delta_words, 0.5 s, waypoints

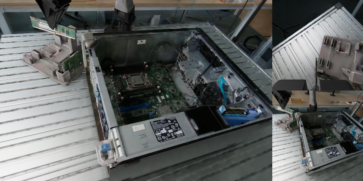R -194 283 447, -53 85 3, 25 12 96, 0. Camera 497, 11 76 64, 99 -15 0

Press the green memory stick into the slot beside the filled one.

R right 67 up 31 near 22 tipnear 5 ccw 11 tipleft 1
